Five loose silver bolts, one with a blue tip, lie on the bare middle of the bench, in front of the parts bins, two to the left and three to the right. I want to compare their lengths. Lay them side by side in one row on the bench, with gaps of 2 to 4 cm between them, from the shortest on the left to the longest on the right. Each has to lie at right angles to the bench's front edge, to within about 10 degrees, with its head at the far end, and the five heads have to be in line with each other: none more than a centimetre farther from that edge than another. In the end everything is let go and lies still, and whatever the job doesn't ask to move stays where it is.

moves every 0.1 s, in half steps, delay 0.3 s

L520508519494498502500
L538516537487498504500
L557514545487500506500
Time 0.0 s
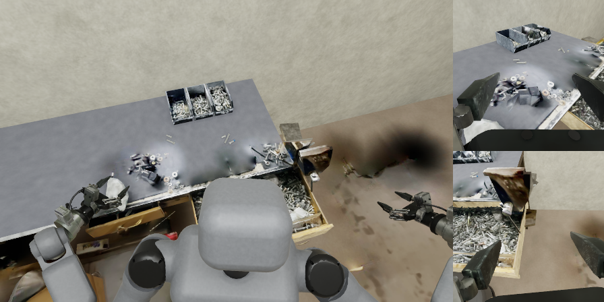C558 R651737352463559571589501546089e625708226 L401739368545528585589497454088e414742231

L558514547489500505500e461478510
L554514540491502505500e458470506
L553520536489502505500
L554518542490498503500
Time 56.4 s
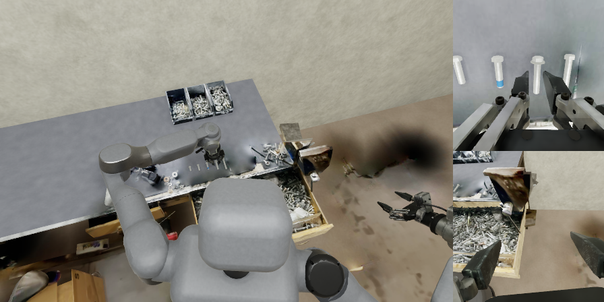C558 R651737352463559571589501546089e625708226 L491793415508599511596489526019e409699361

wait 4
L499482498
L500464500
L500452500500500500515
L499452496500500500515e489506493
L495454491502500499524e484512490
L497458489501500498517
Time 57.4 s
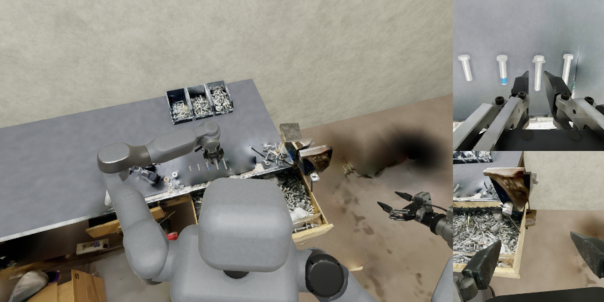C558 R651737352463559571589501546089e625708226 L490789415507599511596490527021e408698361

L495462489500500500524
L495462491500500500517
L498468492501500498525
L496472495501500498517
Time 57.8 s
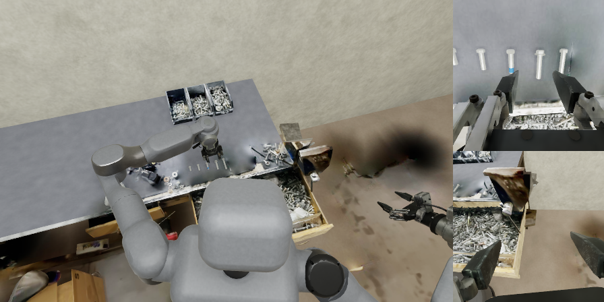C558 R651737352463559571589501546089e625708226 L488781413507599511596490527047e405698359

L496478493500500500525
L498480494500500500517
L501488496500500500511
L503494497
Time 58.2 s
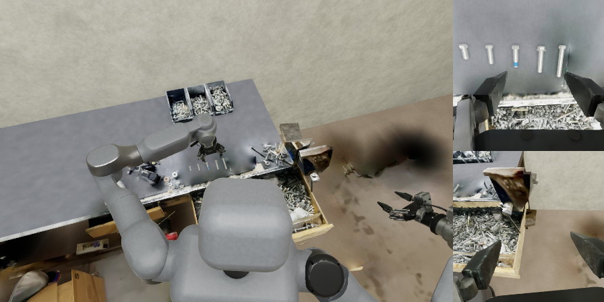C558 R651737352463559571589501546089e625708226 L487776412508599511596490527071e403696358

hold
hold
hold
hold
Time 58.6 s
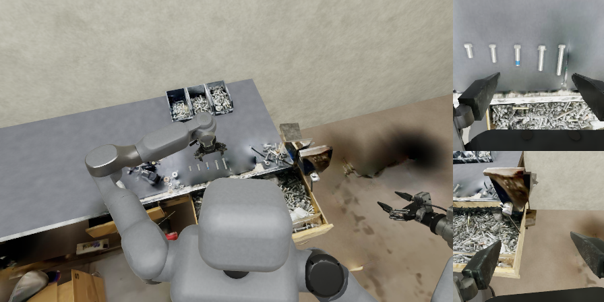C558 R651737352463559571589501546089e625708226 L486773412507599511596490527088e403696358

hold
hold
hold
hold
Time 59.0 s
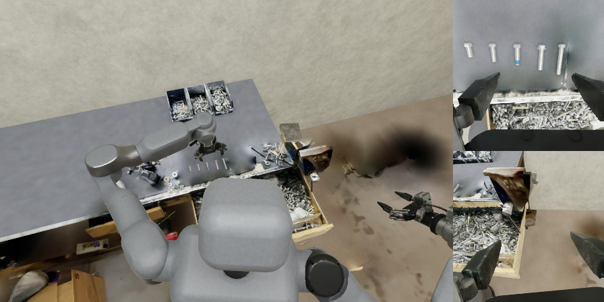C558 R651737352463559571589501546089e625708226 L486773411507599511596490527088e403696358

hold
hold
hold
hold
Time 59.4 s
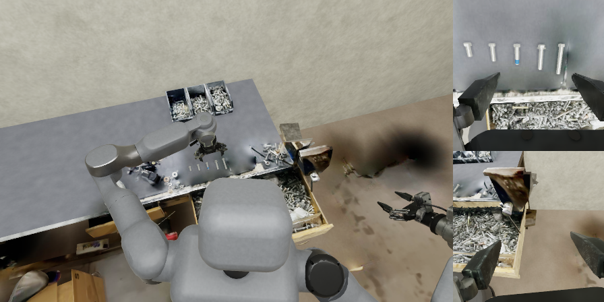C558 R651737352463559571589501546089e625708226 L487773411507599511596490527088e403696358

hold
hold
hold
hold
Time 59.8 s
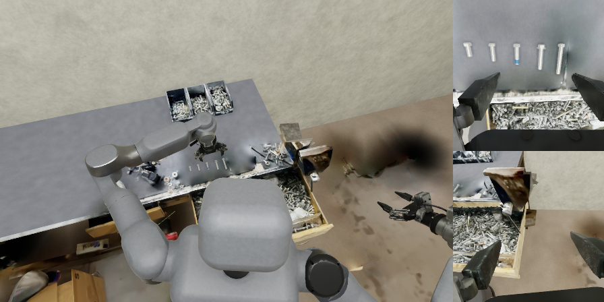C558 R651737352463559571589501546089e625708226 L487773411507599511596490527088e403696358

done
